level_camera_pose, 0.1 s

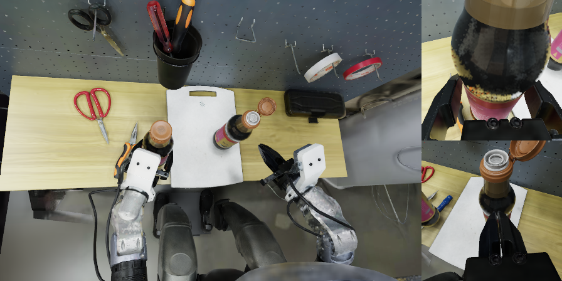R 247 499 98, -42 48 77, 88 1 47, 0. L 24 589 110, 30 44 85, 95 -3 -32, 63. Camera 716, 25 95 21, 97 -25 0
R562625275458548577588501547000 L506647278530544585595497468063

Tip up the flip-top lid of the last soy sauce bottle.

L519643283549536579585499448022
